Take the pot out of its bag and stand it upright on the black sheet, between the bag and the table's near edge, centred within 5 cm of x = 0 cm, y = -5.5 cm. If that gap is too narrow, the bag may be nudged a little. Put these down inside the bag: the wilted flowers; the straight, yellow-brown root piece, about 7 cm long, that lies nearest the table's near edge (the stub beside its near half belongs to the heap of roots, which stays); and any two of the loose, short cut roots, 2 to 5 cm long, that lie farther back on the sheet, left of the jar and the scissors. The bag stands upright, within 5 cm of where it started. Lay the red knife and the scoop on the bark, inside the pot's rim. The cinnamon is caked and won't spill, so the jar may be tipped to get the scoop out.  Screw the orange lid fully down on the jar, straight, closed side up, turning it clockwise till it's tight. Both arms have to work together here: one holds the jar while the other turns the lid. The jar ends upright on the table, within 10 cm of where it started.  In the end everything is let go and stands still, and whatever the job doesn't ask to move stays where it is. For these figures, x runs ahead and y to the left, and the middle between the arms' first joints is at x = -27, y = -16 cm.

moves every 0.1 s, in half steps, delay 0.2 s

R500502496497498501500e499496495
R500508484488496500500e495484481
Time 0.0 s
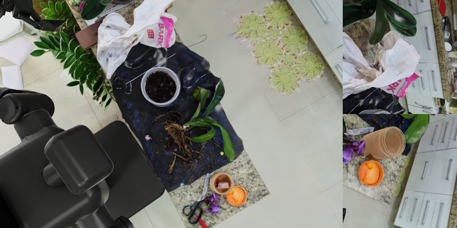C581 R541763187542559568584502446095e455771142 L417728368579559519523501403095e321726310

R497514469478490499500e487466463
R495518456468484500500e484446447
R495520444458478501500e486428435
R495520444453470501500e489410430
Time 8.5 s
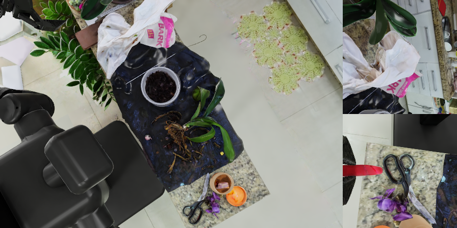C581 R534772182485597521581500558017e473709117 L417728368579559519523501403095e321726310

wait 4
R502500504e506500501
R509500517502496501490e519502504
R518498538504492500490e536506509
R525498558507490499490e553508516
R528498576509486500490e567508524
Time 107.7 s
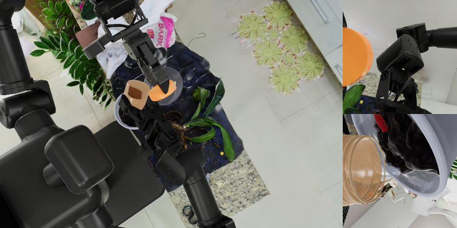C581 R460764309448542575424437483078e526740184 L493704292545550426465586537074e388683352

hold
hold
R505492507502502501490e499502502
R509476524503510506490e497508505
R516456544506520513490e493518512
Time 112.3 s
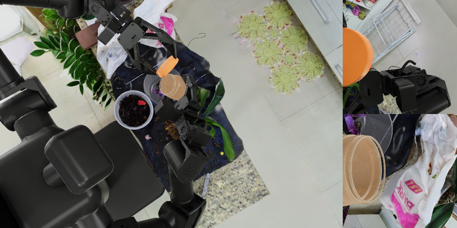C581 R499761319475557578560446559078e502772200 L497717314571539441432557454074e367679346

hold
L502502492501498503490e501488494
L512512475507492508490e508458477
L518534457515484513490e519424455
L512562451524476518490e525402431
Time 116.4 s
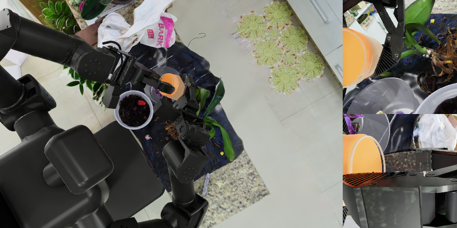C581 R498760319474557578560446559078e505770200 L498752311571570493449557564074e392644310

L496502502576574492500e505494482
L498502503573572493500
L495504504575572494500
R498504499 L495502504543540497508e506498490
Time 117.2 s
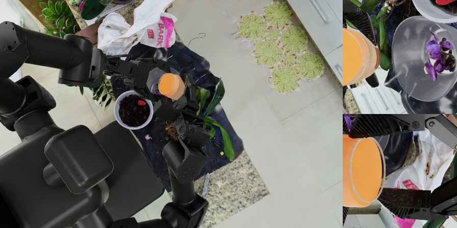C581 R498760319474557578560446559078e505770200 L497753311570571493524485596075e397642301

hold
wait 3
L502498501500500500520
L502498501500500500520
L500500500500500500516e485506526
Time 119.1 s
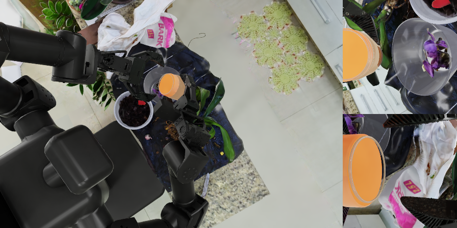C581 R499760319474557578560446559078e505770199 L492747312569572493526485595095e386642299

L433422508e386526437
L439432502500496496500e400532445
L453448498499496495500e422532455
L471466498e453522473
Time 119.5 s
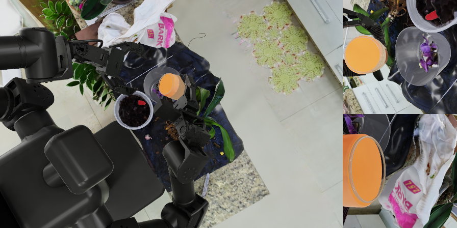C581 R499760319474557578560446559078e505770199 L478734314569572493525485596095e365644288

L488484500e480510491
L498494499
hold
hold
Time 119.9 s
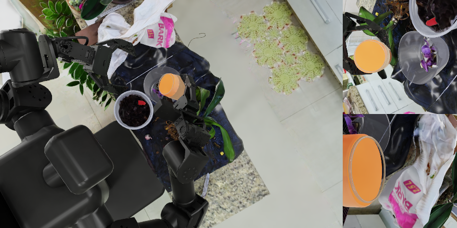C581 R499760319474557578560446559078e505770199 L473728313570571494524485596095e356648282

hold
R503498499e500500500
R514494492500504504490e499502497
R530488483501508510490e496506491
R542484471502510517490e490510485
R556484458503514523490e487514479
R566480448506516526490e484516472
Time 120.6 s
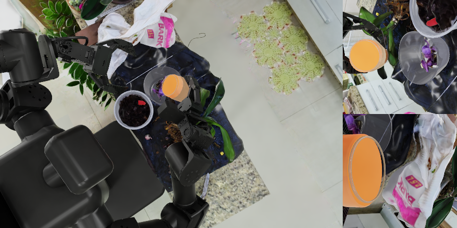C581 R502758316474555579564449557078e504771198 L473728313571571494524485596095e356648282

R574482434505518528490e481518469
R581484422506520531490e478518467
R582484409507522532490e474520460
R582486397509522533490e472520456
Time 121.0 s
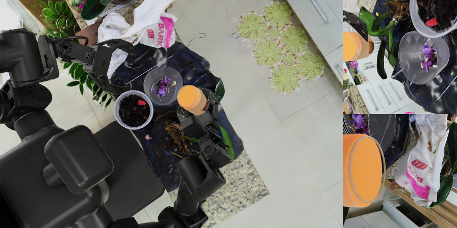C581 R516754305474548584579460547078e501774193 L473728313571571494524485596095e356648282

R579488386510522531490e468518454
R575492380509522528490e467518453
R565494374510522527490e465516452
R557496371511522525490e463514451
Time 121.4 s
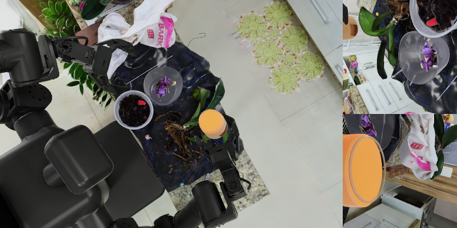C581 R531750284477536590592477533078e496777185 L473728313571571494524485596095e356648282

R546496370510522522490e461512450
R535496373510520519490e464510454
R526496381509518517490e464508459
R519496394508516514490e468504463
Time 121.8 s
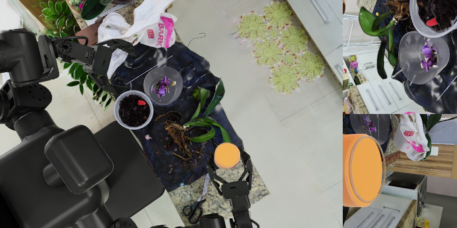C581 R542747258485525596598490518078e489779176 L473728313571571494524485596095e356648282

R511496407506514510490e470504467
R506496425505512507490e475502472
R501498445504508505490e480502479
R498500467e488500489
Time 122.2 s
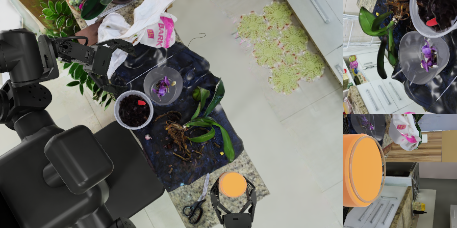C581 R545746238493519598600498507078e484780169 L473728313571571494524485596095e356648282

R499502486e494500494
R499502495
hold
hold
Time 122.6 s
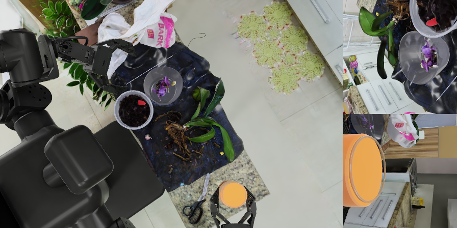C581 R545745233496517598600499505078e481780167 L473728313571571494524485596095e356648282

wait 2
R502508501e497500498
R506526506e490502494
R509552512497498501490e478504490
R510578515495498501490e469504485
R508596518496498502490e463504481
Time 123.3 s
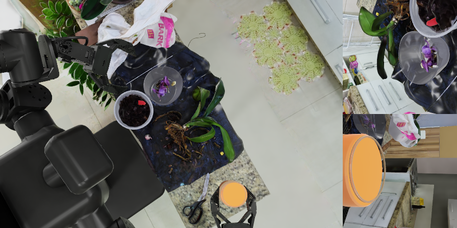C581 R546748233495518598600498505078e480781166 L473728313571571494524485596095e356648282

R502608517e457504478
R497614514e454502476
R490612510e457500475
R484604507501500505490e460498477
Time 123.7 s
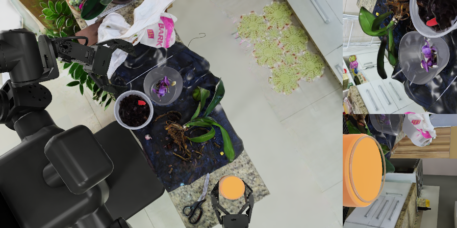C581 R548766237495519598600497506078e472781162 L473728313571571494524485596095e356648282

R482588504503502506490e464498482
R484570500501504505490e471498486
R488542500e483498490
R493518501e493498496
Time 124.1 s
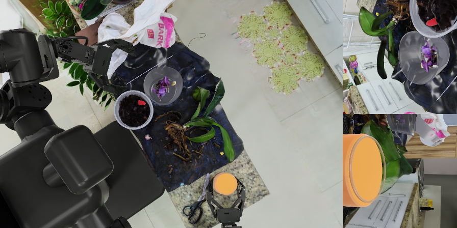C581 R546785238495518598600499505078e465781158 L473728313571571494524485596095e356648282

R497506501
hold
hold
hold
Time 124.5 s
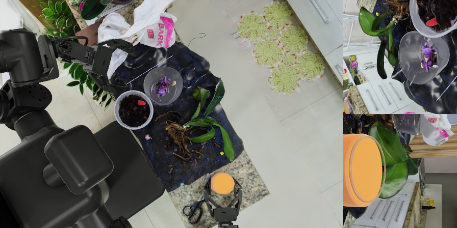C581 R545788238496518598600500504078e463781157 L473728313571571494524485596095e356648282

hold
R500500500500500500518
R500500500500500500518
R500500500500500500516
R500500500500500500508
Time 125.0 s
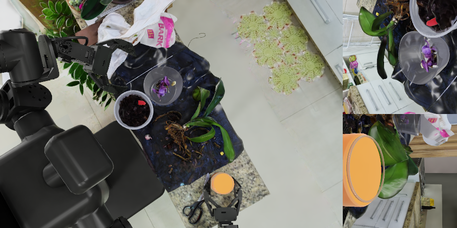C581 R545789238496518598600500504083e463781157 L473728313571571494524485596095e356648282

hold
hold
hold
R503492470e500494488
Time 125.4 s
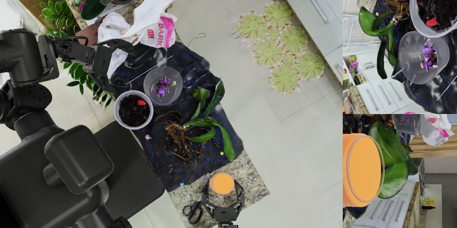C581 R545789238496518598600500504095e463780156 L473728313571571494524485596095e356648282

R507474403e499478461
R511454352e498464439
R510458372e498466446
R505482438e499482474
R500498484
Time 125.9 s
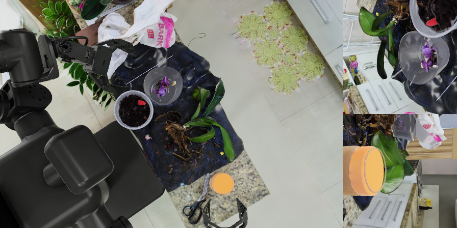C581 R546782219495517599600500505095e463777150 L473728313571571494524485596095e356648282

hold
hold
hold
hold
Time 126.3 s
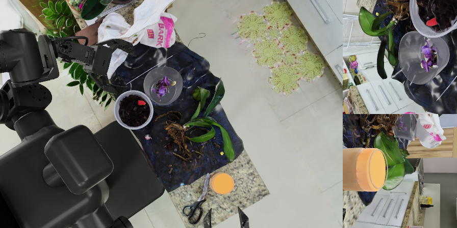C581 R546780214496517598600500504095e463775147 L473728313571571494524485596095e356648282

hold
hold
hold
hold
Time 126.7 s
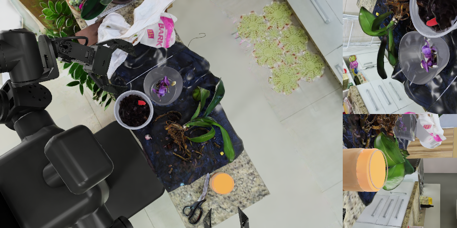C581 R546780214496518598600500504095e463775147 L473728313571571494524485596095e356648282

hold
hold
hold
hold
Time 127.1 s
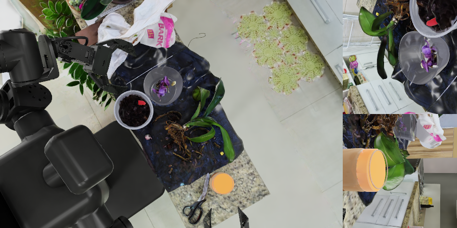C581 R546780214496518598600500504095e463775147 L473728313571571494524485596095e356648282

hold
hold
hold
hold
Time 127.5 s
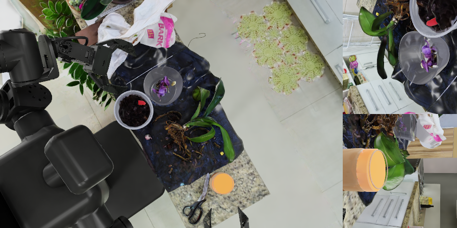C581 R546780214496518598600500504095e463775147 L473728313571571494524485596095e356648282

done
